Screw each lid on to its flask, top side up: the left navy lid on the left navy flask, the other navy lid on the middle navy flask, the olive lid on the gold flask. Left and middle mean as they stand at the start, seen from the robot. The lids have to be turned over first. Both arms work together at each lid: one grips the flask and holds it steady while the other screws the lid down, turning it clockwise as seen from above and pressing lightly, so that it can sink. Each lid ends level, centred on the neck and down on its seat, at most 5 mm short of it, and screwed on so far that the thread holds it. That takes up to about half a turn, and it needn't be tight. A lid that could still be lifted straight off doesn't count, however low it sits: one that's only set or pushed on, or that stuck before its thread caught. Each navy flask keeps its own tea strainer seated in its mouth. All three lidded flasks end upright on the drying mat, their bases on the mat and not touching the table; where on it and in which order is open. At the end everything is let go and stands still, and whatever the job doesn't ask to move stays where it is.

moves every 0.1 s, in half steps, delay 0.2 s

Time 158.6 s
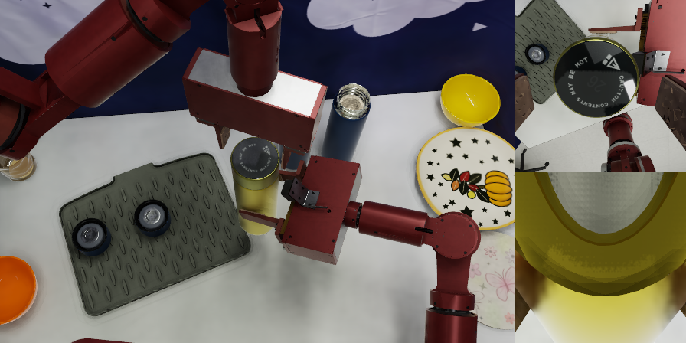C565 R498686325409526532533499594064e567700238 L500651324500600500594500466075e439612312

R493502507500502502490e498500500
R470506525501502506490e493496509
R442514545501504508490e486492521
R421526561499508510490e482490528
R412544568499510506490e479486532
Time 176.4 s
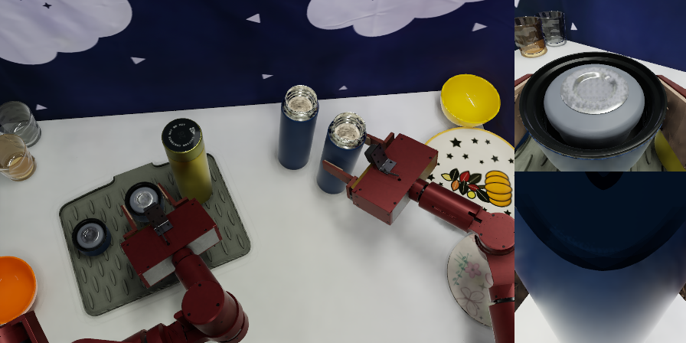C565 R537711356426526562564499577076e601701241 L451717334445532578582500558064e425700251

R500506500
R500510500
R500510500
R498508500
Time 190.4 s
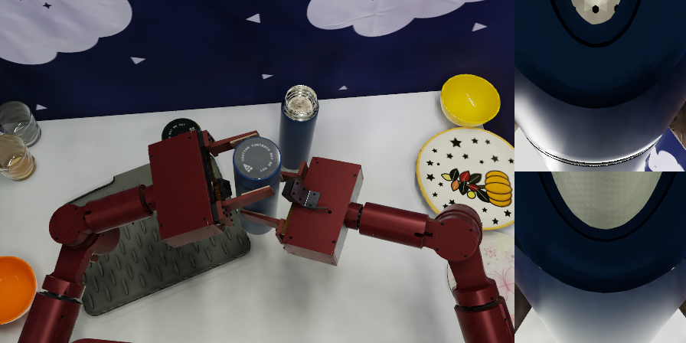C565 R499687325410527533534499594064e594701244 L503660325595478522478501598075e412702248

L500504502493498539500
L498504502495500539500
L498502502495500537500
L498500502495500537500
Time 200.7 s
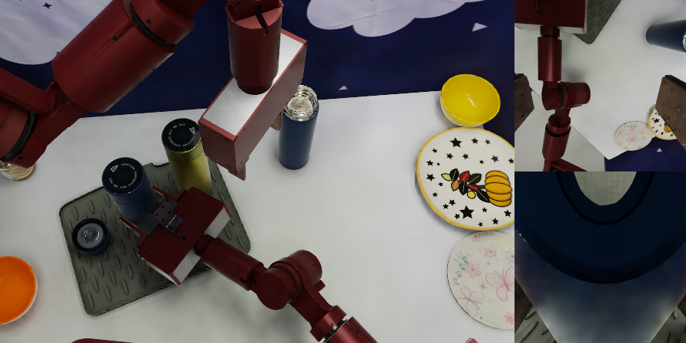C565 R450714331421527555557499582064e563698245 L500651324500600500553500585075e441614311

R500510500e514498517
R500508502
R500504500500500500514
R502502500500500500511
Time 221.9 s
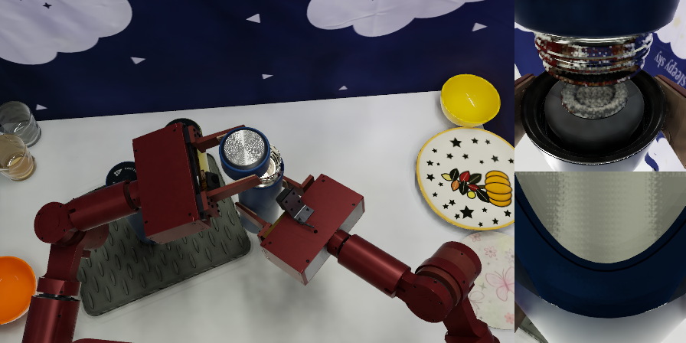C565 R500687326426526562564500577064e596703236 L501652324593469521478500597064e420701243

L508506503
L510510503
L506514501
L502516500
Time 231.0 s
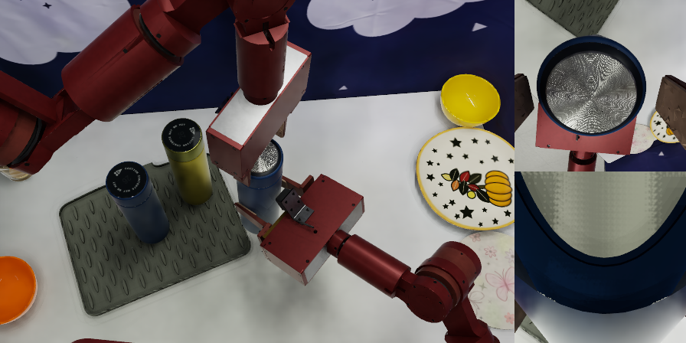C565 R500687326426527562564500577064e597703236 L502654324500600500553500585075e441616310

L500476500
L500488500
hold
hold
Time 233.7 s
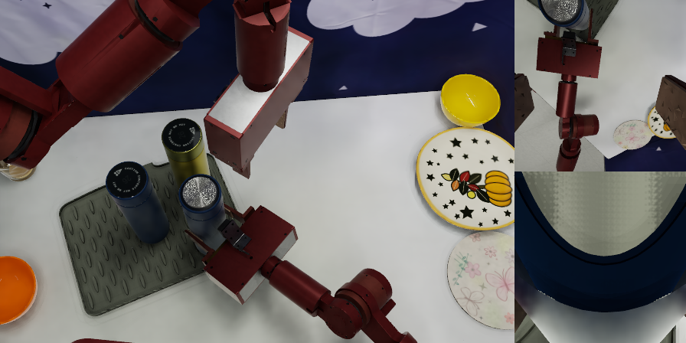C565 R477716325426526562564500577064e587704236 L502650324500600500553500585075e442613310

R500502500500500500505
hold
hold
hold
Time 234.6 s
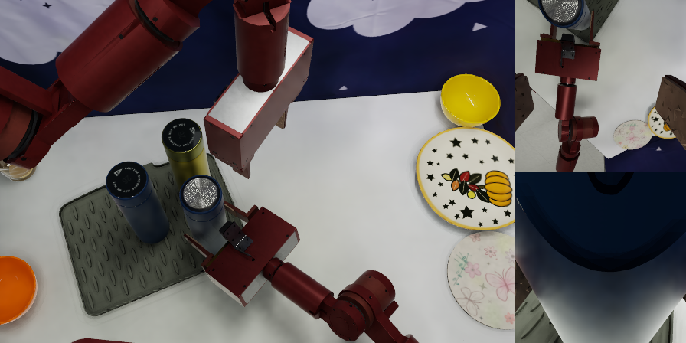C565 R479714324426526562564500577075e589704234 L502650324500600500553500585075e442613310

R517484486
R517482488
R515482489
R515482487
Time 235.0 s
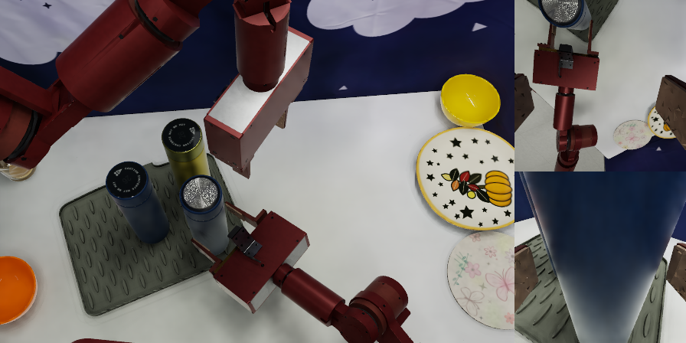C565 R482711321426526562564500577075e591705230 L502650324500600500553500585075e442613310

R515482487
R515482489
R515482489
R513484489
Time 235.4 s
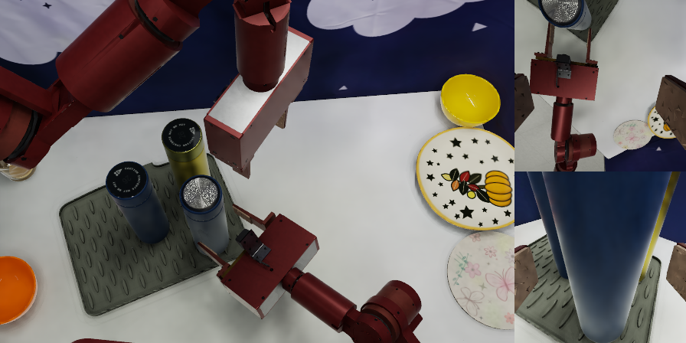C565 R485707318426526562564500577075e592705227 L502650324500600500553500585075e442613310

R511486491
R506494495
hold
hold
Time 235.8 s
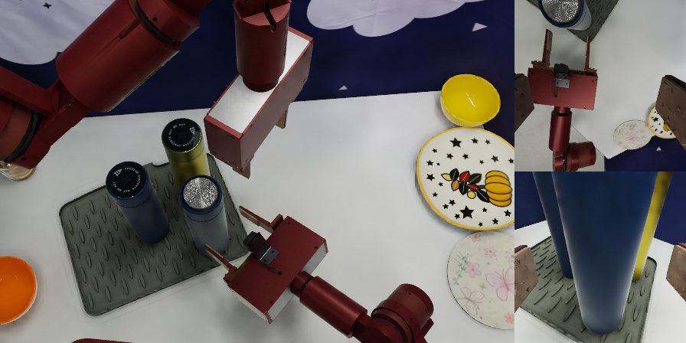C565 R488704316426526562564500577075e594705225 L502650324500600500553500585075e442613310

hold
hold
hold
hold
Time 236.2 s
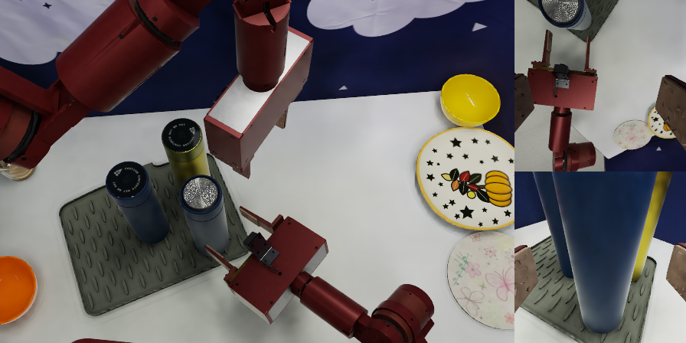C565 R488704316426526562564500577075e594705225 L502650324500600500553500585075e442613310

hold
hold
hold
hold
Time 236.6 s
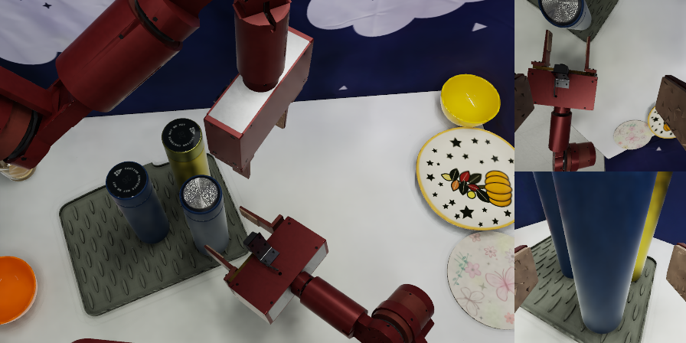C565 R488704316426526562564500577075e594705225 L502650324500600500553500585075e442613310

hold
hold
hold
hold
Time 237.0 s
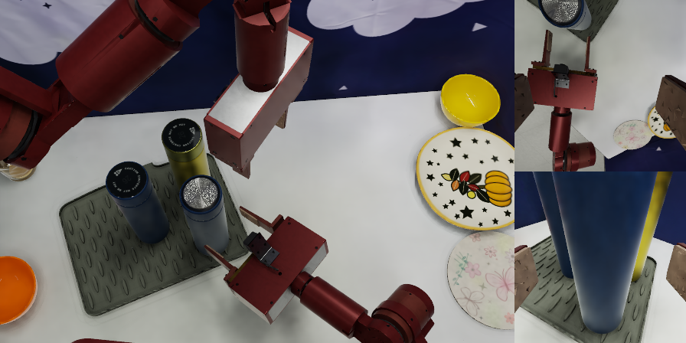C565 R488704316426526562564500577075e594705225 L502650324500600500553500585075e442613310

done
